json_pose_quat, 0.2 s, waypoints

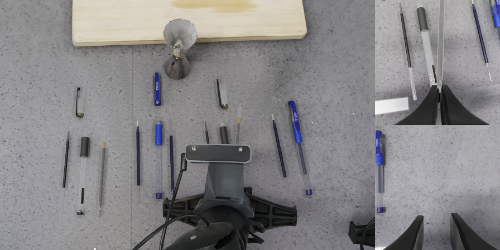R 247 -305 86, 61 -2 -79, -2 -100 1, 25. L 266 -98 57, 44 -24 -87, -10 -97 21, 1. Camera 154 5 718, 30 -6 -95, -2 -100 6
{"right": {"position": [0.247, -0.305, 0.086], "rotation": [0.008, 0.946, -0.009, 0.324], "gripper": 0.025}, "left": {"position": [0.266, -0.098, 0.057], "rotation": [0.116, 0.966, -0.024, 0.230], "gripper": 0.001}}

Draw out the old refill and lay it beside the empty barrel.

{"right": {"position": [0.251, -0.305, 0.087], "rotation": [0.008, 0.945, -0.013, 0.328], "gripper": 0.026}, "left": {"position": [0.273, -0.119, 0.067], "rotation": [0.131, 0.958, 0.068, 0.245], "gripper": 0.000}}
